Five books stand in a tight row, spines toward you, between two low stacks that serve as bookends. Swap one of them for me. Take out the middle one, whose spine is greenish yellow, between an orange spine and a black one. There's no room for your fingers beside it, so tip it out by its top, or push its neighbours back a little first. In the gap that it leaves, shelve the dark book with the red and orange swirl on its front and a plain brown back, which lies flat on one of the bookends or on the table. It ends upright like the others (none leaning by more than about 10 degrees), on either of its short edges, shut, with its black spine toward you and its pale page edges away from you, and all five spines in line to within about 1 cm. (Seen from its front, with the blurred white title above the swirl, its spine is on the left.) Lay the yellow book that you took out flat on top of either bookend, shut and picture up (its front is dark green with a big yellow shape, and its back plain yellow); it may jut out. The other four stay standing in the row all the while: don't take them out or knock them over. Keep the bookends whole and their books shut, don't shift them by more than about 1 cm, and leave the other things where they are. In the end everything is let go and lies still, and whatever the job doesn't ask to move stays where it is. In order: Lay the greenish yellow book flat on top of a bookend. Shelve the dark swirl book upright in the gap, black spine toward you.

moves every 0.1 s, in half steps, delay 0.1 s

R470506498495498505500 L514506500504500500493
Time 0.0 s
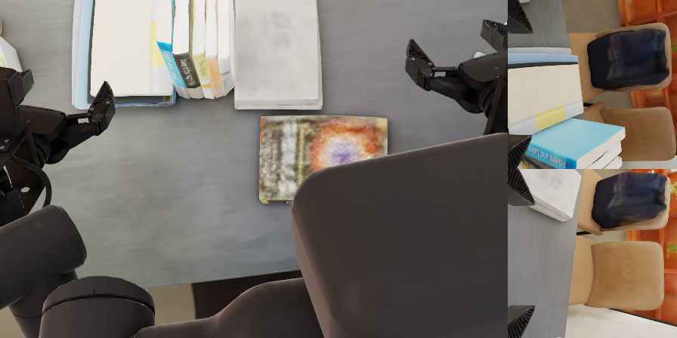C581 R571671331479556580597500526108e616659215 L434673315511558581599502485108e454663195

R440512497491496511500 L526510499510498501493
R428510497490496515500 L535516494510498501494
R427512501488496515500e476520543 L535518494510498499491e537480448
R425516501488496517500e486514545 L535516494510498499493e525474447
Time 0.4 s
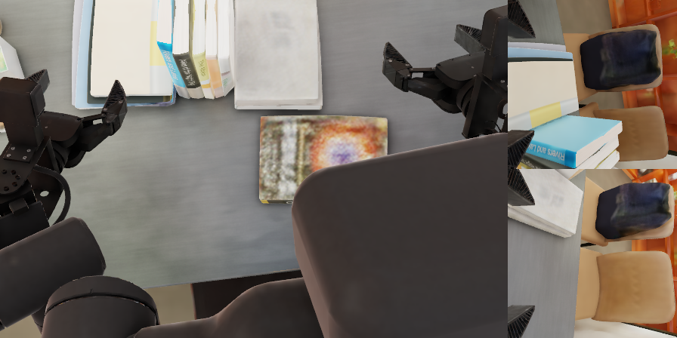C581 R560674330473560575596508528108e608664220 L439674315510551585599504486101e462662189

R433520504488496515500 L532520490508498499495
R427518501484496514500 L537518491509500495492
R427516503482496514500e465516552 L537518491509500495493e515472458
R429512507484498516500e488506551 L533516492509498495495e499470456
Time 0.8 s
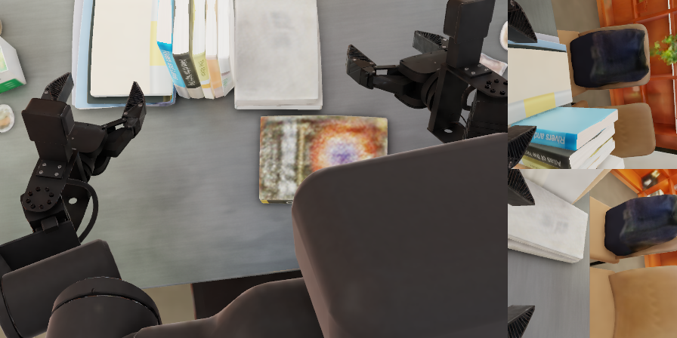C581 R546678330465564568594521528108e601667228 L446676314509544589599504488093e469658180

R431514503480498514500 L536518488507498495492
R425508503478498513500 L538516487507498495494
R427500505482498514500e485500557 L534514486507498495495e499470464
R427492503482496514500e505494559 L532514484507498495493e483466462
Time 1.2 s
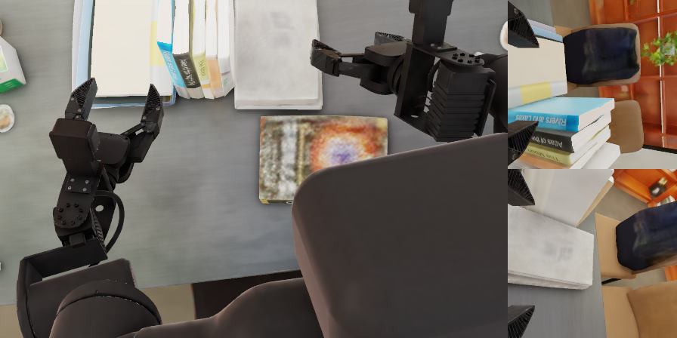C581 R532680331458569558591535525108e595669239 L452678313509537592599502490084e471652172

R430492497478494511500 L537516480506500497494
R436488500482496512500 L536516482507500495495
R434482500482496512500e499490556 L532516482506498497493e483470474
R430478493478494513500e508484565 L531514480506498501494e469468474
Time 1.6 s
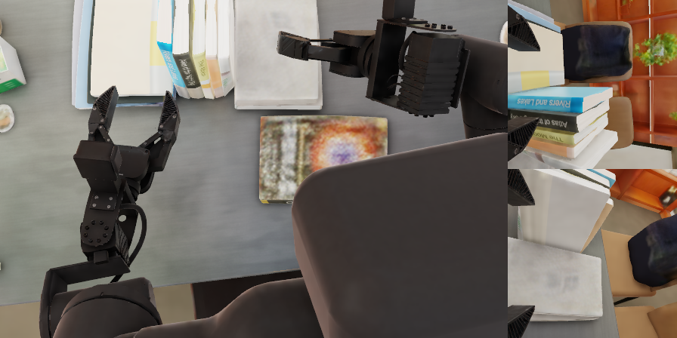C581 R518677330449572547586547521108e593668249 L459679310508531595600500491078e471646166

R440480495483492508500 L535516478506500501500
R440482493481492508500 L533514478506498499493
R431478487477492509500e488480561 L535512474508498499494e476474483
R443482489481492508500e503476559 L529510479506498501495e455478486
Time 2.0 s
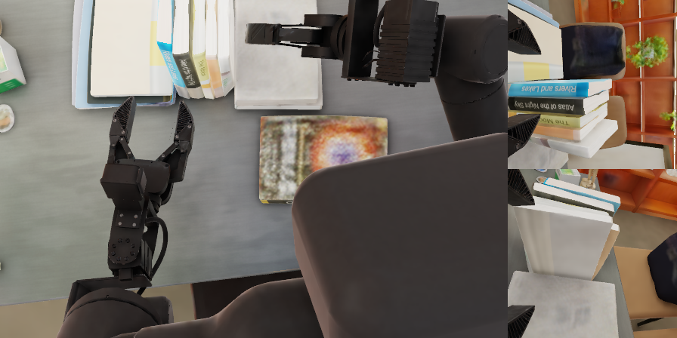C581 R505673328442574533581556517108e591665260 L464681306506525597600502493070e469641162

R449492486480492500500 L535512474506498501493
R448500481472494497500 L536506472510496499494
R456496484480496500500e492478545 L527510475506498499500e470488494
R469504488482498498500e509476543 L525508479506498499493e456490501
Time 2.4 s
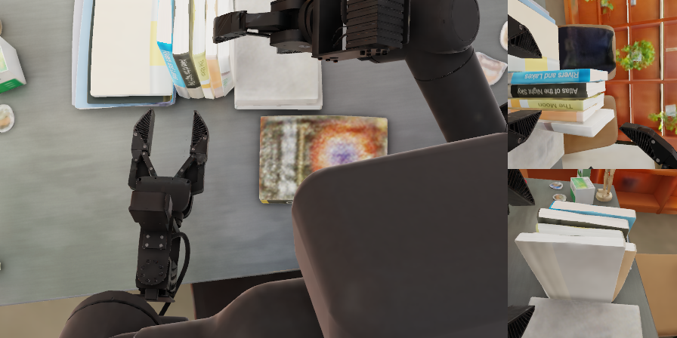C581 R495672324440578517580560510108e587661270 L470682302503519598600503496063e465638160

R479514487481498492500 L531502478508500497494
R480514485481498492500 L531504478506498497500
R483504490488500497500e508480529 L516504488e473500505
R489504495490500497500e517478528 L511504489504498497494e461502509
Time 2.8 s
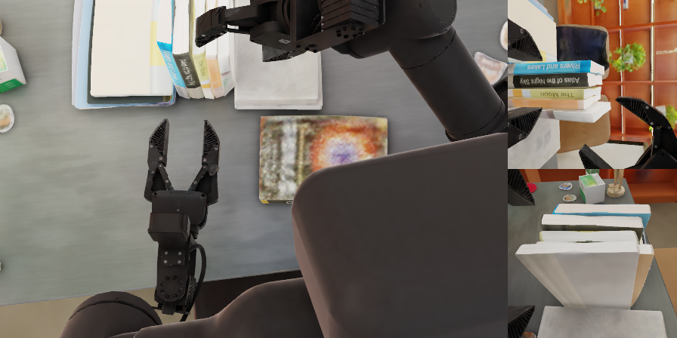C581 R490673322442581506581558503108e587657276 L475682298502513599600502498057e461637160

R494508497490500497500 L515498490506500497494
R492508497490500499500 L515502490
R493508495490500499500e515480524 L511500493504498499500
R491506495492500497500e521474529 L509500493e483504508
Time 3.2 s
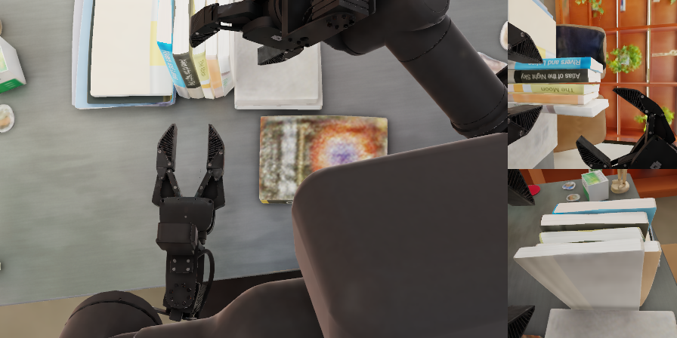C581 R488674321443582500582557499108e588655280 L477682296501510599600501499052e457637161

R498508500495502495500 L511502493504498499500e477504509
R495506495492500497500 L513498494
R495506495492500499500e515478522 L511502493
R496502498e518480520 L504500497
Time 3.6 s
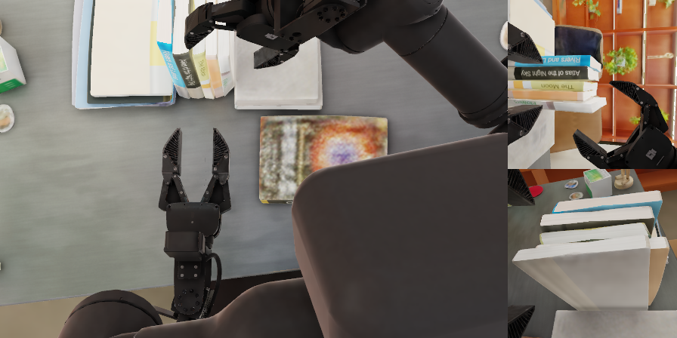C581 R487675320444583496583556495108e590651284 L479682295500508600600500500052e455637161

R505504505
hold
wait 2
R508530501 L501500506
R514558502 L500502514502500500500
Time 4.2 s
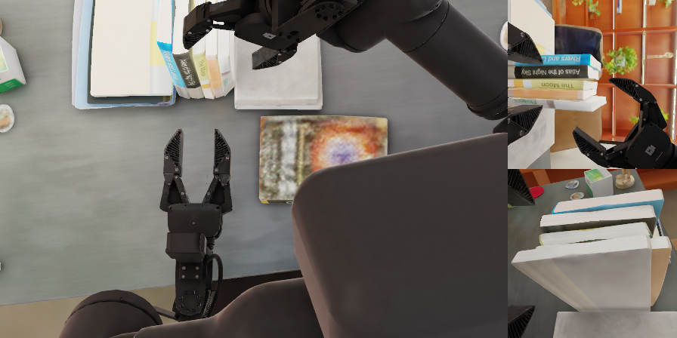C581 R487676320444583495583556495108e592649286 L480682295500508600600500500052e455638162

R516554498 L500500514
R508536497e527484511 L500500514
R500528500e524478517 L502502518e486516516
R508528503 L499502522e484518518
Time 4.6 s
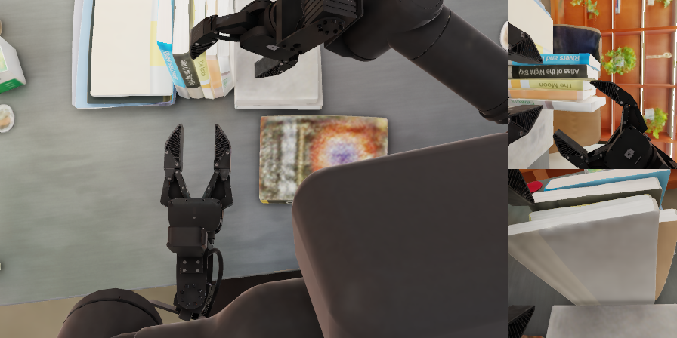C581 R488685320443582495582556495108e596649285 L480682297500507600600500500052e455640163

R504522500 L501502522
R508522501 L500502520502500498495
R512528500e514494502 L500502520502500498495
R516534498e516494502 L501502520502500500495
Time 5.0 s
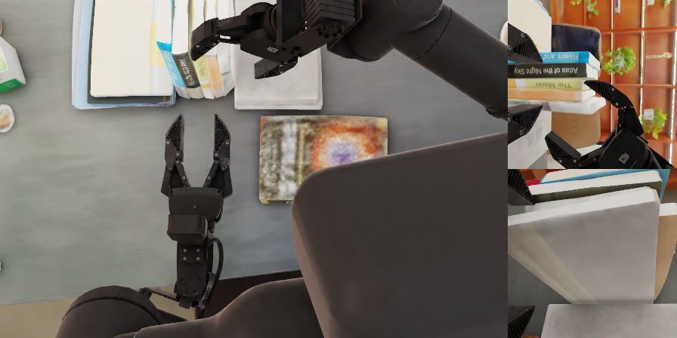C581 R487686320442581495581558495109e597648286 L479683301500506600600500500049e454643166

R523540495499502492500 L501502522
R524544489499502492500 L501502522e490516519
R524548485499502492500 L501500522e488516519
R525548475497500490500 L501502520
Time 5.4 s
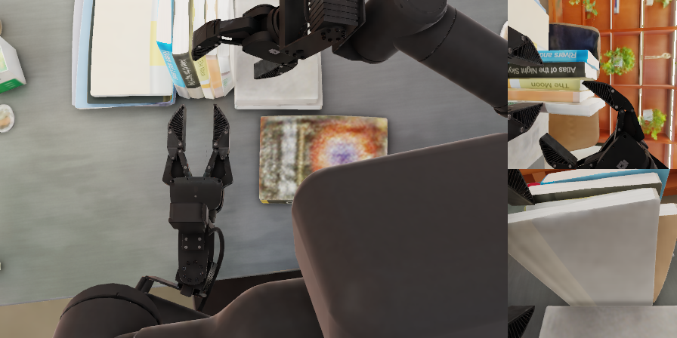C581 R487687320440580497580560496109e600647286 L480683305500506600600500500046e454646169

R525548463496500487500 L500502520502500498500
R524546451496500487500 L500502520
R524544440496500487500 L499502522
R522544440496498487500 L500502520502500500495
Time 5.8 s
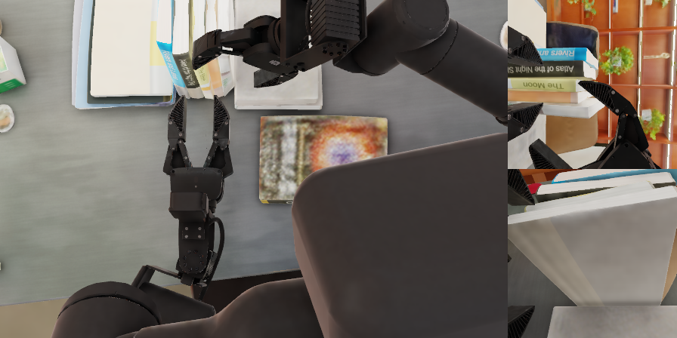C581 R487687315440580498580560496109e601649284 L480683309500505600600500500046e453648171

R521544446495498489500 L500502516502500500495
R521542458495500489500 L502500512e488508515
R522540470495502489500e515500494 L503500510e484506512
R523540479497502490500e514498498 L501502508
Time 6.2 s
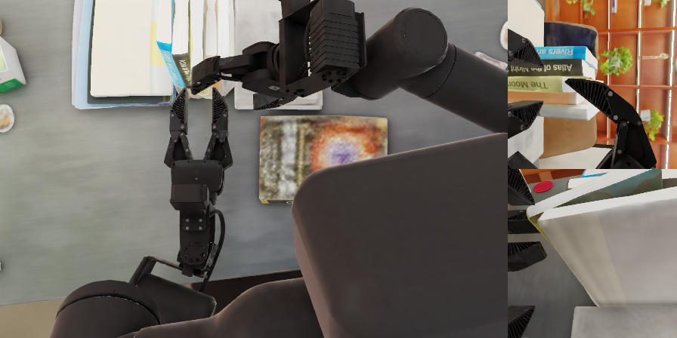C581 R487687307440580496580560496109e602651281 L480684311500504600600500500041e453650174

R522538483498502488500 L499502508
R522536487497502490500 L499502508
R520536486497502490500 L499500506
R520534486499502490500 L499502506
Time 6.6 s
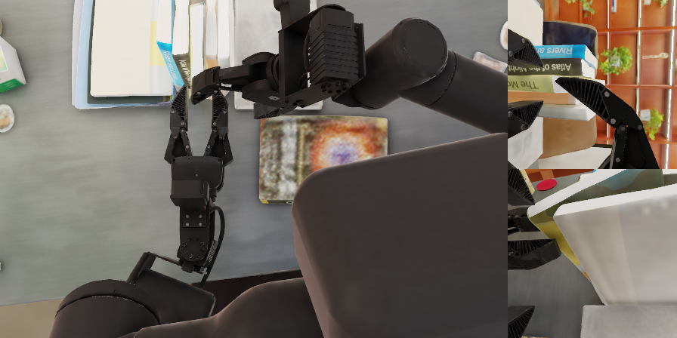C581 R487688303440580495580559496109e604651280 L480684313500504600600500500041e452651175

R520534488499504490500 L501502506
R520532488497504492500 L501502508
R519530492497502492500e512494501 L501500506
R520530499499502490500e509492505
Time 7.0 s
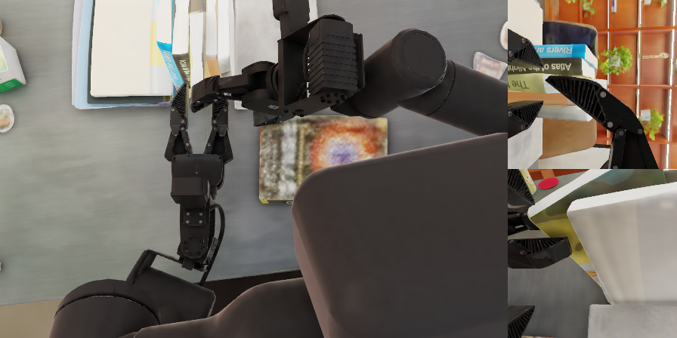C581 R487689300441580495581559496109e604652279 L480684314500504600600500500041e452652176

R519528506499504490500
R519526508499504492500
R519526508499504492500
R519526508499504492500
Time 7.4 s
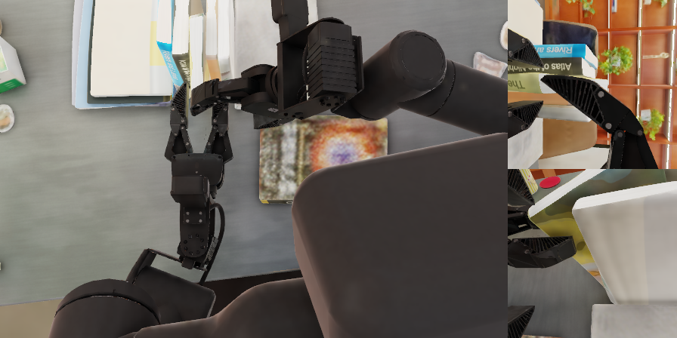C581 R487689300441581495581559496109e605651280 L480684314500504600600500500041e452652176

R519526508499504492500
R519526508499504492500
R519526508499504492500
R513518506499504492500 L500500500500500500460
R508510503499504492500 L500500500500500500460
R508512501499502492500 L500500502500500500469
R500500500500500500500 L500500500
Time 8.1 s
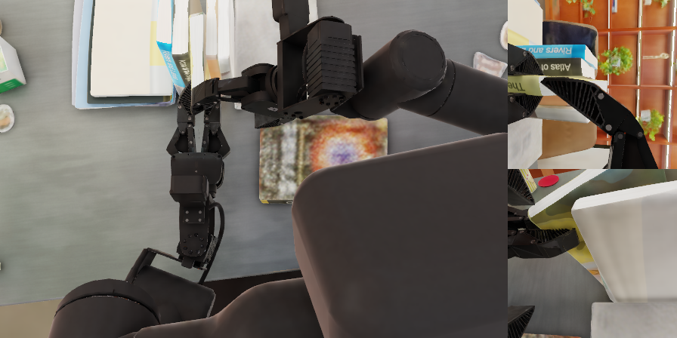C581 R488689300442582495582558496109e604651280 L479684314500504600600500500019e452652176

R500500500500500500500
hold
L500500500500500500514
hold
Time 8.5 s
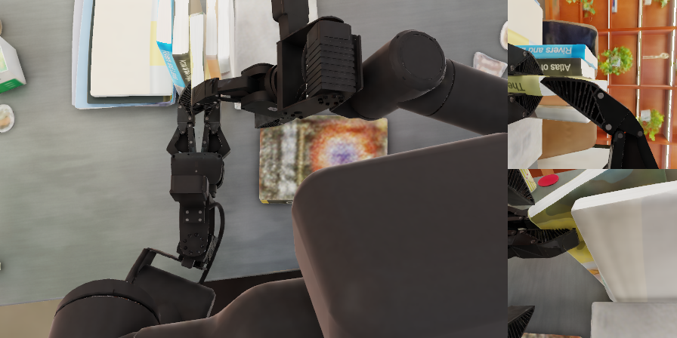C581 R488689300442582495582557496109e604651280 L479684314500504600600500500019e452652176

L500500500500500500496
L498500500500500500491
L498500500500500500492
hold
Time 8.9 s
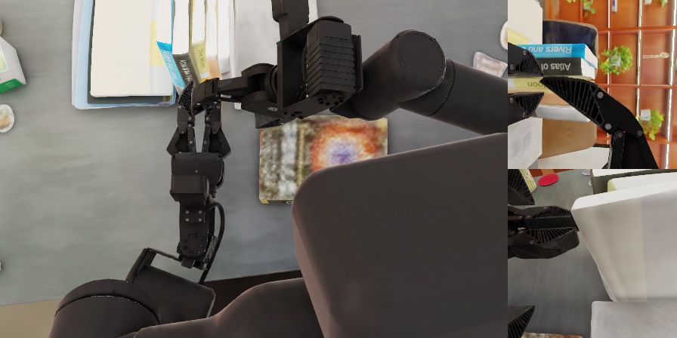C581 R488689300443582495582557496109e604651280 L480684314500504600600500500019e452652176

hold
hold
R504476517500500498500 L500500500500500500523
R506450533499502496500 L500500500500500500523
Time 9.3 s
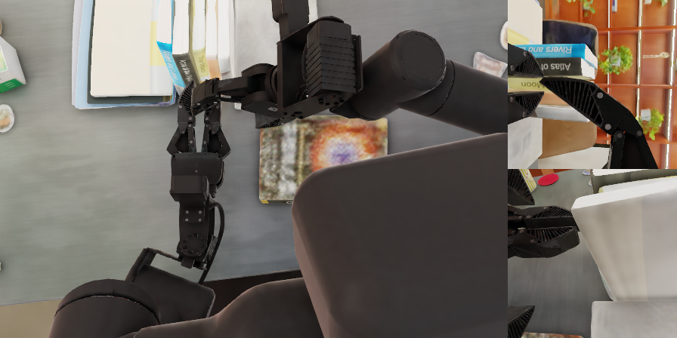C581 R488689300443582495582556496109e604650281 L480684314500504600600500500021e452652176

R500454534 L500500500500500500517
R496472546 L500500500500500500506
R499486560e495464540
R498482568e495460542
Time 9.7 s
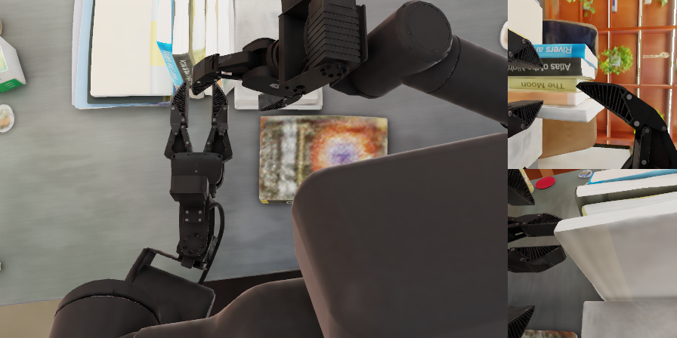C581 R489683307444583494583555494108e602647285 L480684314500504600600500500040e452652176

R502500567
R500516566
R499524542
R498524518
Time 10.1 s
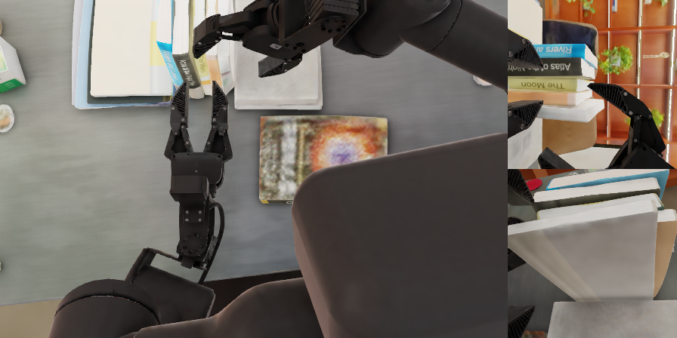C581 R489684320444583495583555494108e601642291 L480684314500504600600500500041e452652176

R498522502
R498520498
R502520496
R509526495 Le491500505
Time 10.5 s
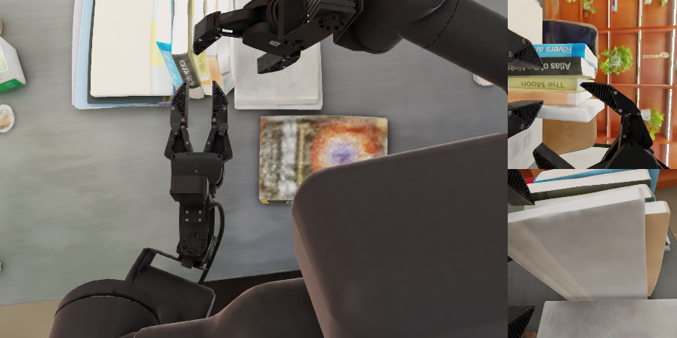C581 R488686322443582496582557495109e601642291 L480684314500504600600500500041e452652176

R515530494 Le491500505
R519536492499500494500
R522538487499500492500
R523542481499500492500
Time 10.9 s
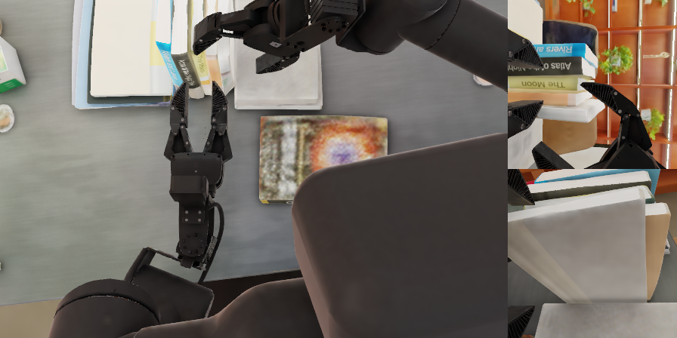C581 R488686322441581496581558496109e601642291 L479684314500504600600500500041e451652176

R522542470497500492500
R521540460495500491500
R519540448495500491500
R519538442495500489500
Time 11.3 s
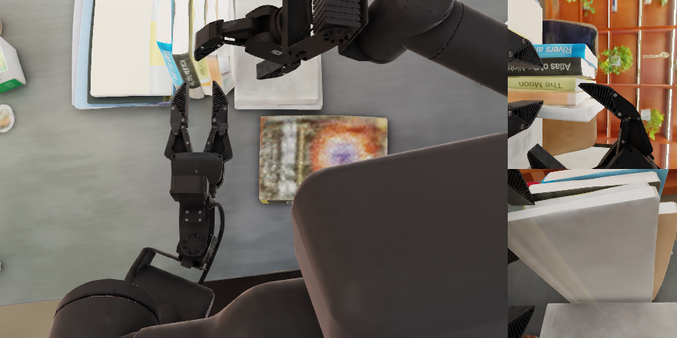C581 R488686319441580497580559496109e603643289 L480684314500504600600500500041e451652176

R518538438495498489500 L500500500500500500495
R515536443495498491500 L500500500500500500495
R516534452495500491500
R516532470497500492500
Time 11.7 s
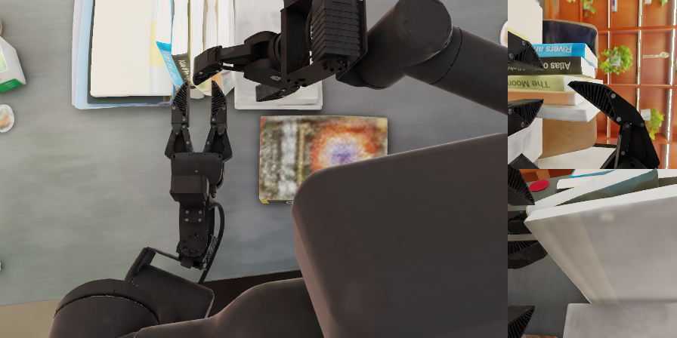C581 R488687310441581496581559496109e605646286 L480684314500504600600500500037e451652176

R515530476497500492500 L500500500500500500491
R515528480499502492500 L500500500500500500491
R515526478499502492500 L500500500500500500493
R514526482497500494500
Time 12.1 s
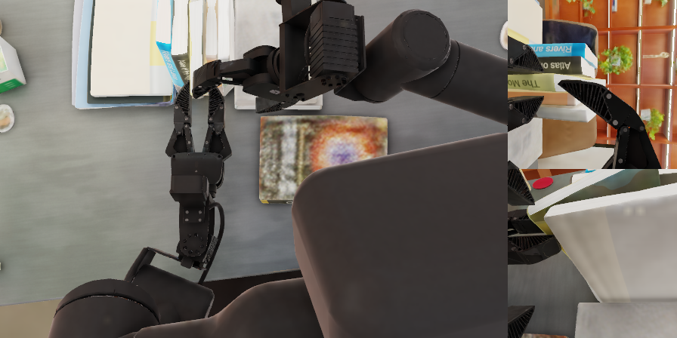C581 R488688305442581496581558496109e605647284 L480684314500504600600500500029e451652176

R512524485497500494500
R512522487499502494500
R512522485499502494500
R510520485497502494500
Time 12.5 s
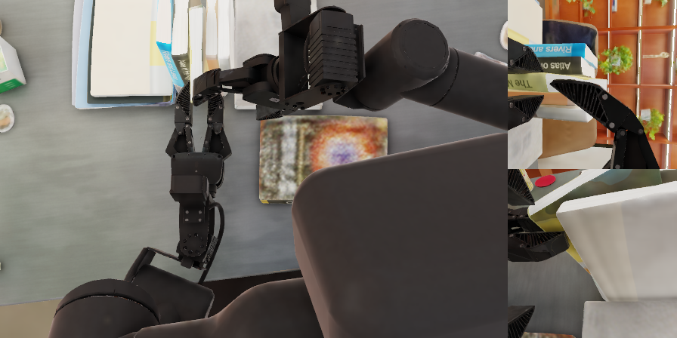C581 R488689303442582496582558496109e605648283 L480684314500504600600500500028e451652176

R511518491499502494500
R510518497
R510516499
R510516499
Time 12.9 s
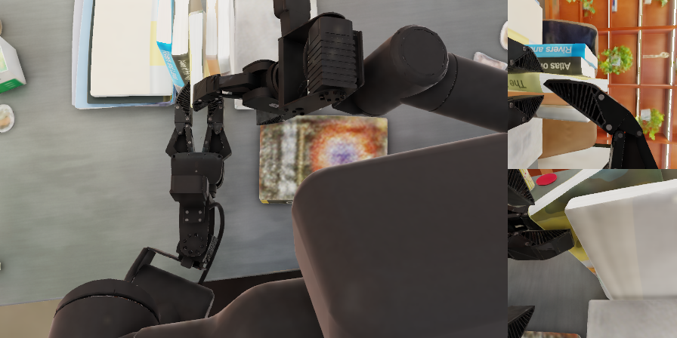C581 R488689301443582496582557496109e605649282 L480684314500504600600500500028e451652176

R510516499
R510516499
R510516499
R510516499
R508514501 L500500500500500500494
R506510501 L500500500500500500494
R506510499 L500500500500500500488
R506512499 L500500500500500500491
R506512499 L502500500500500500485
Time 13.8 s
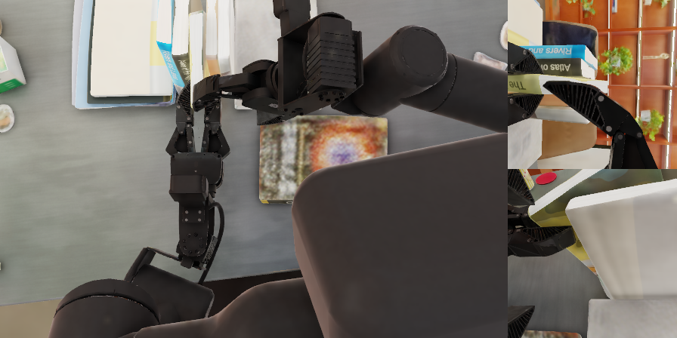C581 R488689301443582496582556496109e605649283 L479684314500504600600500500020e451652176

R506512499 L502500500500500500487
R516486500497500494500e506484515 L502500500500500500482
R528458499497500490500e507472527 L502500500500500500482
R546454506500500484500 L498494482500500500482
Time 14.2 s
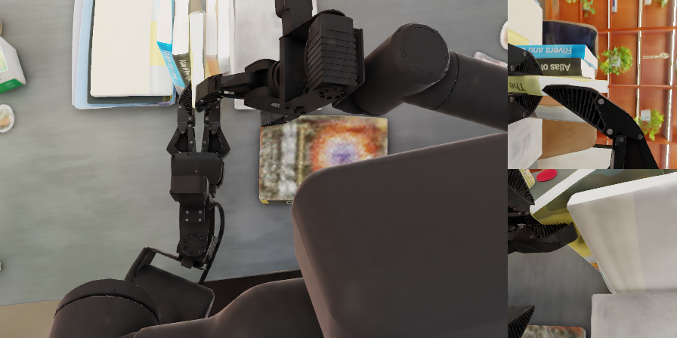C581 R491688301447584494585553494109e606647284 L479684314500504600600500500019e451651176

R558464503500498480500 L499488464
R552478504500500484500 L499486464
R542488505500500484500e518454531 L498486453
R546496504497498479500e516448536 L496484437
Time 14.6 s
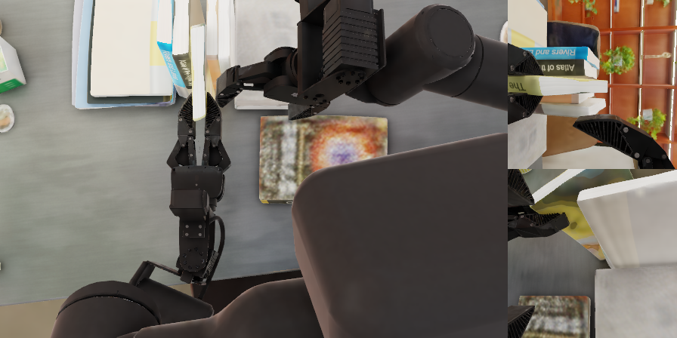C581 R502682301458591493591541494109e609642288 L480683308500505600600500500019e450647172

R545498508500498480500 L496488433
R533506508500500486493 L496490433
R524512505499498490493e508466519 L497488431
R519514506499498492494e509458523 L496492435
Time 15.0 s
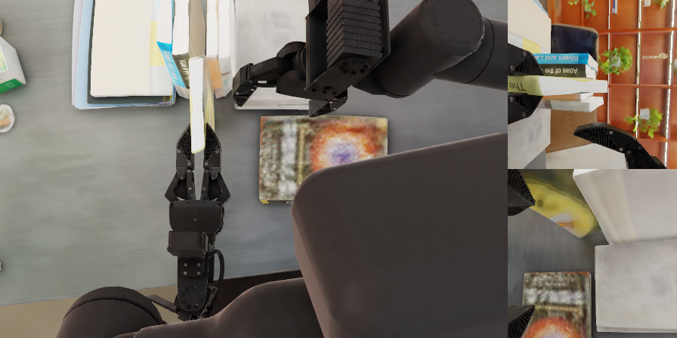C581 R509683301469595491595530494106e611635292 L480682294500504600600499500019e448639165

R521514513501500490491 L496494433
R521516511499500490493 L497490429e508456469
R519514506499500492495e504470517 L496492433e510458471
R519514506499500492491e504462519 L470492448500500488490
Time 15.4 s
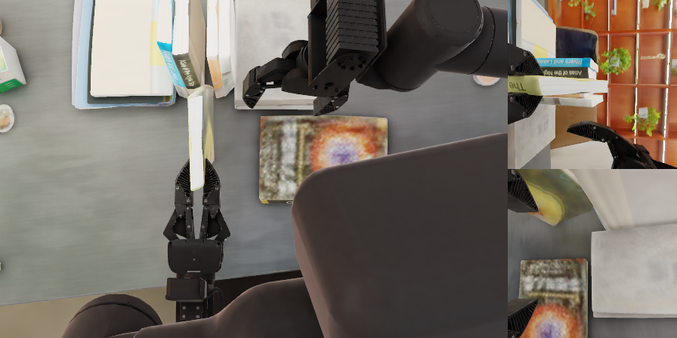C581 R513686303475596490597524495097e612630295 L480681280500504600600499500019e447631160

R527516513500500488493 L445490459499502474490
R519514510499500490495 L451490472499502480490
R517514506499500492492 L454492498497506479490
R520516504499498492493e498472514 L441492519495508473490
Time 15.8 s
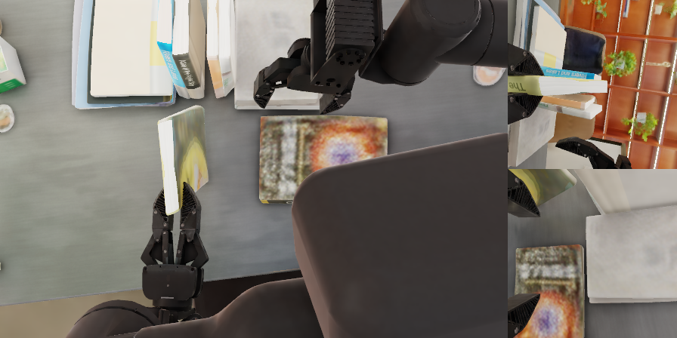C581 R518689305482598489598517494089e612625297 L471680273502507600599484499019e439624160

R518514504499498492495e500466516 L453486522498506482490
R521512513501500490491 L455486521499504480490e448478530
R523516511499500490493 L441488521496504469490e437472540
R517514506499500492495 L454488516499502480490
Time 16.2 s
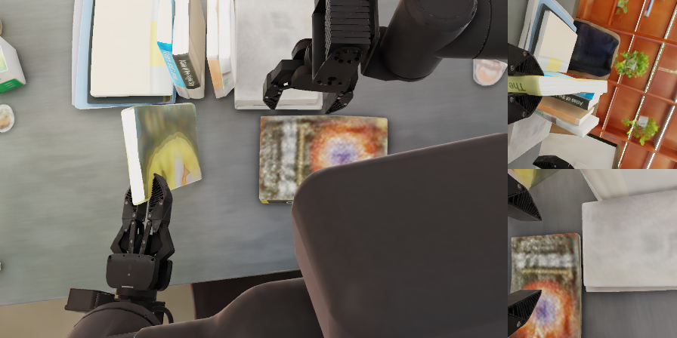C581 R522692306488599488599511495080e612621299 L460681277507510599594466497019e426620167

R517514506499500492492e495478511 L463492507500502480490
R521518507499498490493e494474513 L451498504500498468490
R527520513500500488488 L448506500502494466490
R525520509499500490491 L461510493506492467490
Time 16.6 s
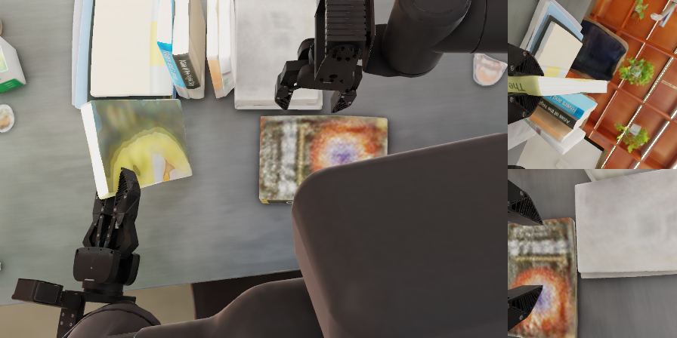C581 R526696307495599487600504495071e611619301 L450681278508510599585447498019e418617174

R525520507499498492492 L462516497510492467490
R527520507 L463518505514492469490
R527522509500500496500e508482503 L459518523516492470490e518536500
R527522509e508482503 L459518535516496468490e516536504
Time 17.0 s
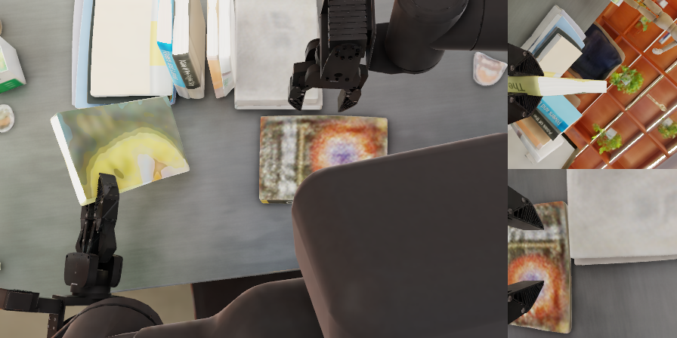C581 R531700309500599487600500496062e612618301 L442686278504503600569428499019e418622176

R527518511 L455514551514500469490
R527518511498500498500 L456514561510502471490
R517514506 L470504547506504481490
R517516506500502498494 L472502549504506480490
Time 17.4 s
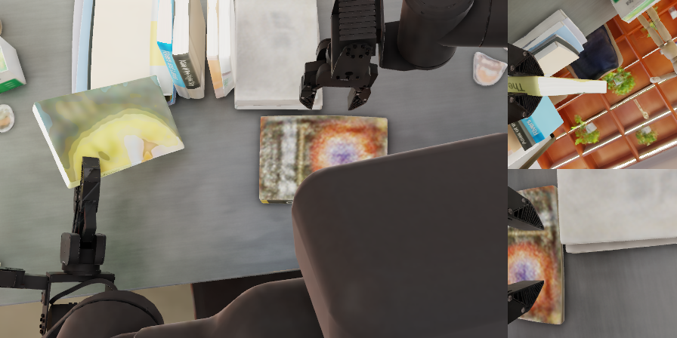C581 R536703311502599486600498496062e613617300 L434691286503496600551414495019e418627179

R522518505500500498494 L467512556501508472490
R518514502500500498495 L474502545504506482490
R518514504e504490500 L478500544500508482490
R521520507e506490501 L474512549496510471490
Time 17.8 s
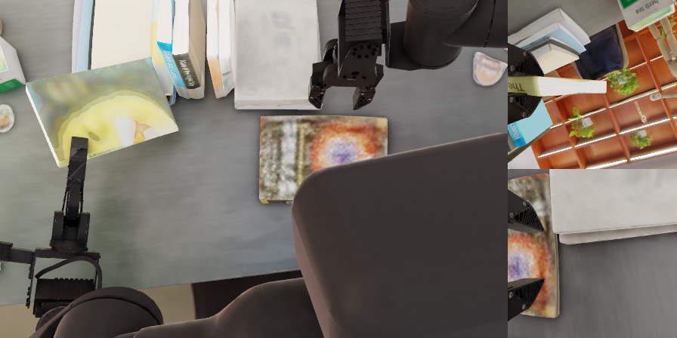C581 R539706311503599487600497496057e615617300 L429695294507496600535407493019e415629184

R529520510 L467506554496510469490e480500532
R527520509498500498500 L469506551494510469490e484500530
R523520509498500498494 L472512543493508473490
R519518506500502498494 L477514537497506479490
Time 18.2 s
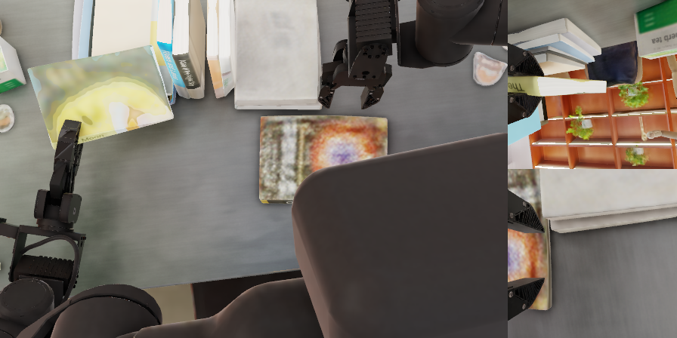C581 R544710313503599486600496496056e616616299 L424699303514500599512401498019e411629190

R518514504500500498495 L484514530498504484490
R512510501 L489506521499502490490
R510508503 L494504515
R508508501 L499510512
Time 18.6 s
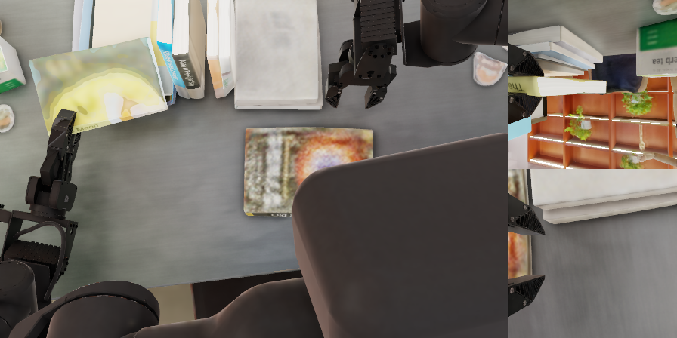C581 R547712314505599486600495496050e617616299 L422703307517501599502400501019e411631195

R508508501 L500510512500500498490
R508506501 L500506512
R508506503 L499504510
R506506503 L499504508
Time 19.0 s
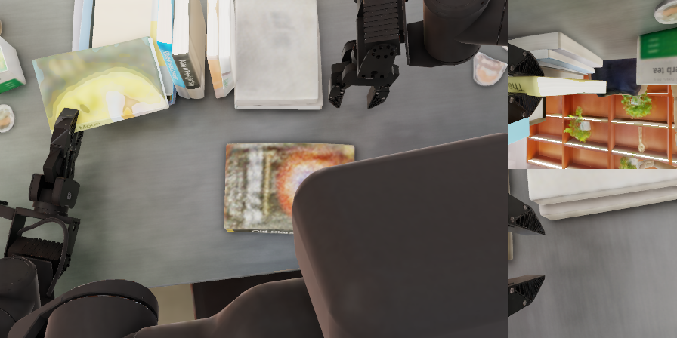C581 R548714314505599486600495496050e618616298 L422705309517501599501400501019e412634196

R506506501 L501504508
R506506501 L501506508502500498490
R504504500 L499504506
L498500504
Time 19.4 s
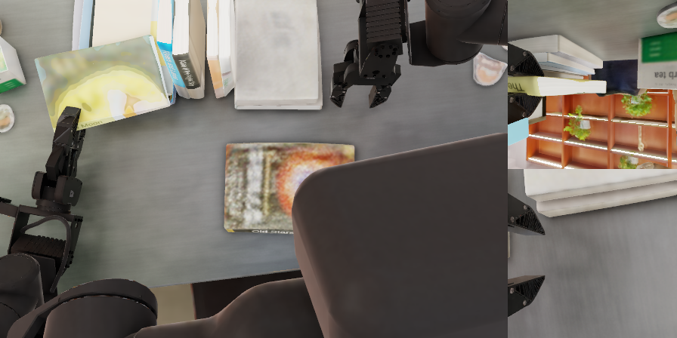C581 R549714315505599486600495496050e618616298 L422706310517500599500400500019e413636197

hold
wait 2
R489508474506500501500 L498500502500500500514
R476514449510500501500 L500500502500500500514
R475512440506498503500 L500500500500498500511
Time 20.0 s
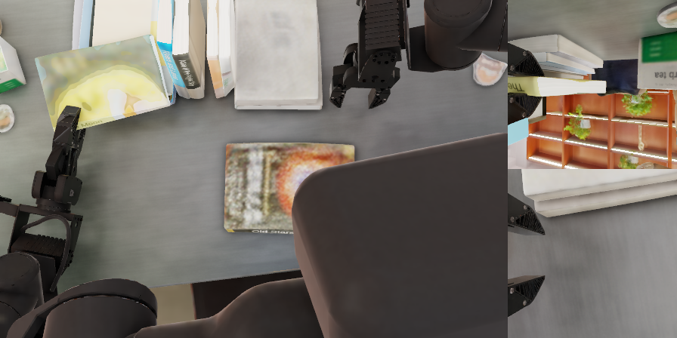C581 R548715313504599490600495495050e618617298 L422706310517500599500400500023e413636197

R461512459506498503500 L498502498500500500505
R443514473508500503500 L499502494
R453508474 L499500496
R460506485502498502504 L516498472
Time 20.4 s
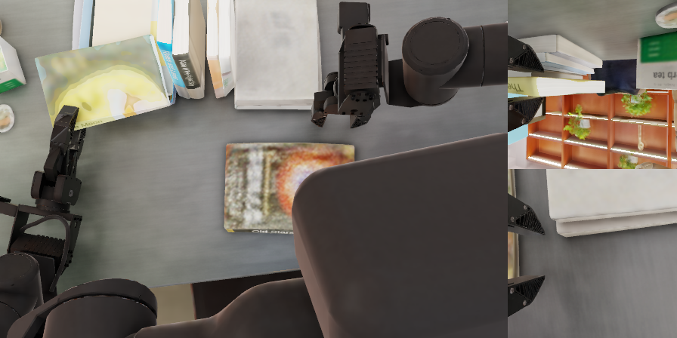C581 R540718306502600495600497495050e615621298 L422707310517500599500400500031e413636197

R450508496 L531496447
R440510497504500500500 L539500432
R462504499 L524500457
R470504496 L523494459
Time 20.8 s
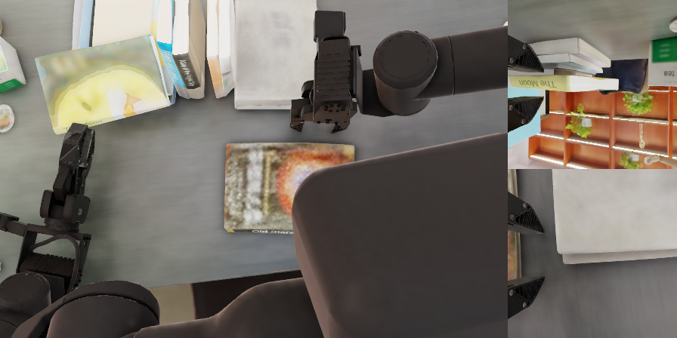C581 R531720304502600497600498495054e608625300 L427706301517500599499400500031e413633192

R468510500502500500500e468498512 L531484449
R460510497504498502500e462500513 L542486437500502498500
R476506499 L528492457e510488471
R486508498 L525490459500502498500e512486469
